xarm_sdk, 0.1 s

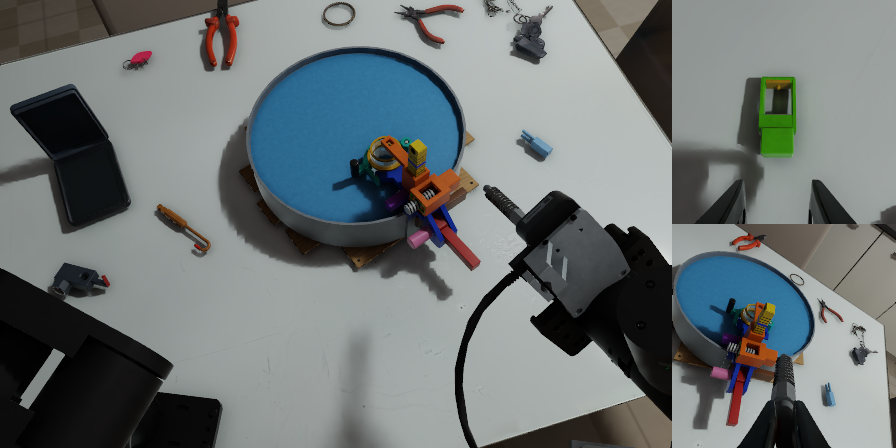R 163 -108 263, 78 49 -38, 62 -64 46, 9. L 112 527 43, 40 53 -75, 80 -60 -1, 31. Camera -88 -1 737, 46 12 -88, 13 -99 -7
right.set_servo_cartesian([163.2, -107.6, 262.6, 129.9, -53.6, 88.3])
right.set_gripper_position(81)
left.set_servo_cartesian([112.2, 526.9, 42.8, -179.5, -41.7, 52.6])
left.set_gripper_position(269)

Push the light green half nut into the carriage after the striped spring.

right.set_servo_cartesian([163.3, -107.7, 262.5, 129.8, -53.5, 88.2])
right.set_gripper_position(0)
left.set_servo_cartesian([115.9, 530.7, 39.8, -179.6, -41.5, 52.5])
left.set_gripper_position(321)
